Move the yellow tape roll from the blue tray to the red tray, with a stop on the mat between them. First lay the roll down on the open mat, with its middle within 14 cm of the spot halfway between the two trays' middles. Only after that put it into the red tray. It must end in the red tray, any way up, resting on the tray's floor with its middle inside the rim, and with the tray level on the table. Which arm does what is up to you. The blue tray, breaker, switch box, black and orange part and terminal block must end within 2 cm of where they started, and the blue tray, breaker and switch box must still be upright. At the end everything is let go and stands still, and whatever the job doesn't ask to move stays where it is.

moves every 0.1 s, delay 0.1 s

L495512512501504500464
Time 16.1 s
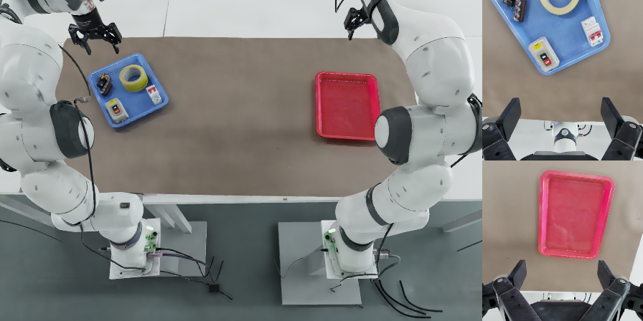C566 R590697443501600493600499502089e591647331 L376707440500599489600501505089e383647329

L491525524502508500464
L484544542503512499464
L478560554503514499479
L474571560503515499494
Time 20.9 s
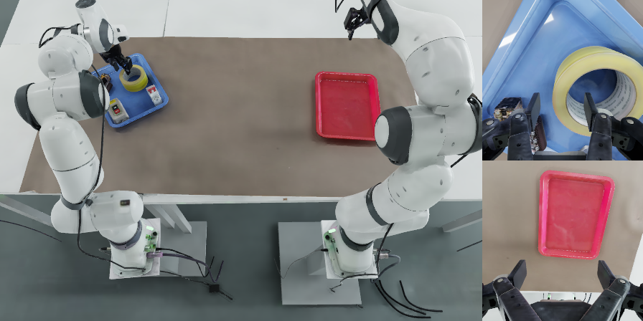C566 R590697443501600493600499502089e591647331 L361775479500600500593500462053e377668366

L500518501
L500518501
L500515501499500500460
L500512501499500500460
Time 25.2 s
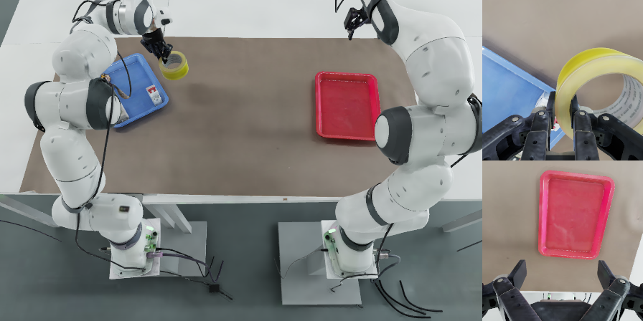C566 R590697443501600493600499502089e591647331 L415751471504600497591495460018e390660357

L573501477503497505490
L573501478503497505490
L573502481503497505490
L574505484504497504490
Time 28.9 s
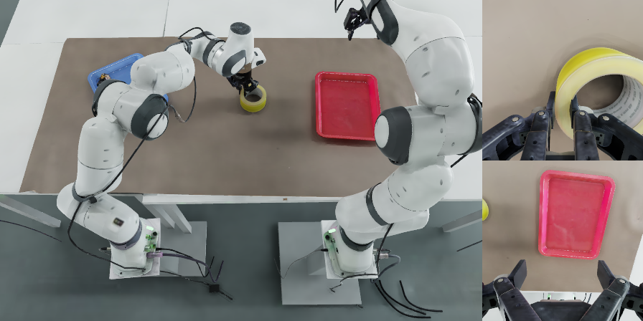C566 R588698443501600492600499502074e590647331 L492780452500600500593500462027e418676365

R439542503502501500479 L498500501500500500525
R430548501502501500493 L500483499500501500512
R428550501 L500467498
R431551502 L495443496499501501537
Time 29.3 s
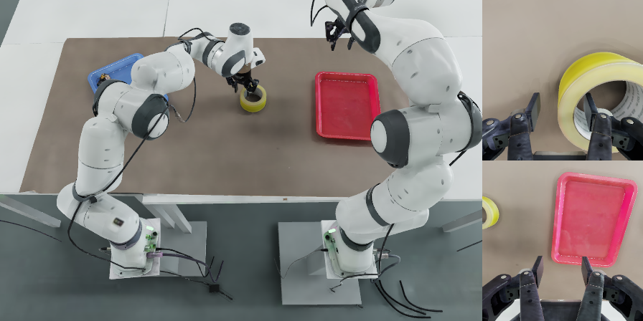C566 R571709445501600494600499503052e588647331 L492780454501600501593499463052e418676365

R433552503502501501500 L488423492498501501537
R435554505 L468416486497499502537
R435555505 L451418482497496501525
R436556505502502500500 L432430478495495500512
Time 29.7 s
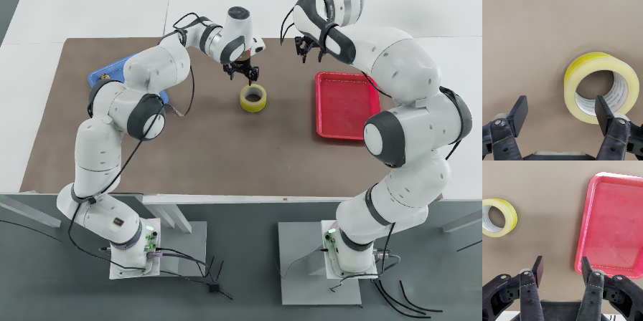C566 R550725445501600495600500503052e584648334 L489763456500600502593501464083e415672362

R437557506502502500500 L421442473494493500500
R440560507503502500500 L415453468493494499500
R444562508503501499500 L414459465493494499500
R451566508503501498500 L415462462493495498500
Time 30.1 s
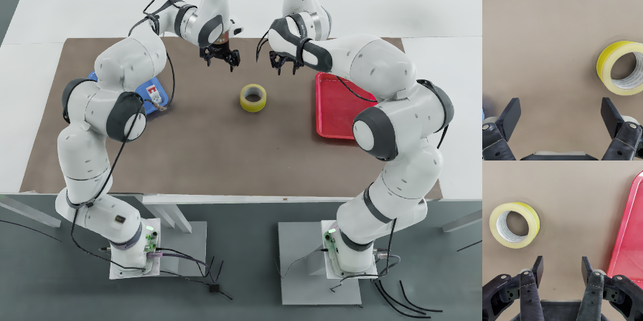C566 R530742446499600496600501503052e579652341 L467745457498600501596503473089e406662354

R455570508503501498500 L416463461493495498500
R467565507503501499500 L418463461494495498500
R478559507503501499500 L420462461494494497500
R491538506 L422462461494494497500
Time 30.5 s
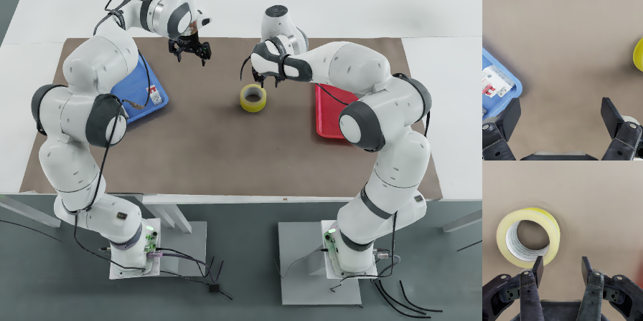C566 R516762446499600498600501503052e574657349 L441735454496600498598503482089e397654345

R498518505 L423463462494495496500
R501503505 L425463463495495496500
R502497504503501499500 L427464464495495496500
R502496504503501499500 L428464464495495496500
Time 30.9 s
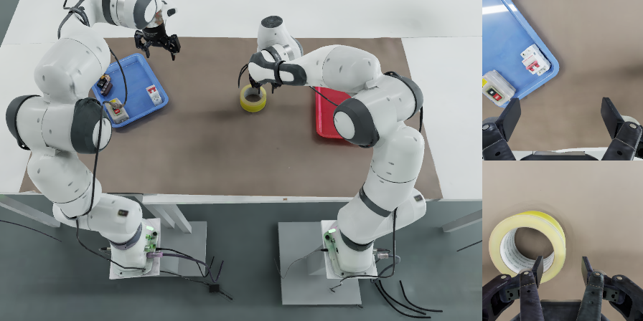C566 R515770447499600498600501503052e572660353 L412723451495600496600504492089e390649336

R502496504 L430465465495495495500
R502496503 L431465466495495495500
R502496503 L433464468495495495500
R502496503 L446467472495495495500
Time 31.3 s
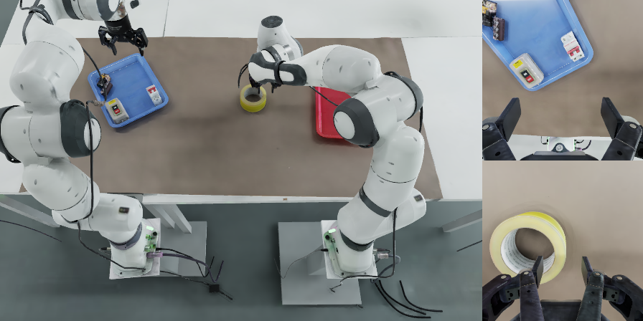C566 R514770447499600498600501503052e572660353 L386714446496600492600505501089e385647331

R502496503 L457471476496496495500
R502496503 L480480481497499495500
R502497502 L497488483497501495500
R502497500 L508493485497503495500
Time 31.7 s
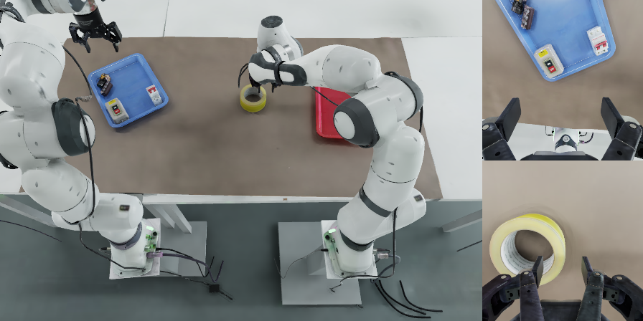C566 R515770448499600499600501502052e572660352 L373709444496600491600504507089e383647330

R501498499 L511495485497503495500
L511495486497503495500
L511495486498503495500
R501501498 L511495487498503495500
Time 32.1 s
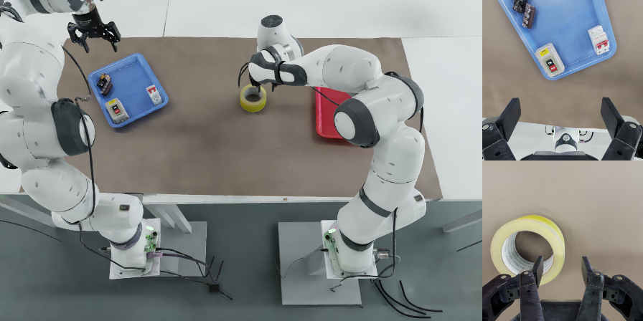C566 R515769448500600500600500502052e572660352 L373708443496600491600504508089e383647330

R501501498 L511495487498503495500
R501501498 L511495487498503495500
R501501498 L511495487498503495500
R501501498 L511495487498503495500
R500501498 L510494488498503496500
L507494490499503497500
L504495493
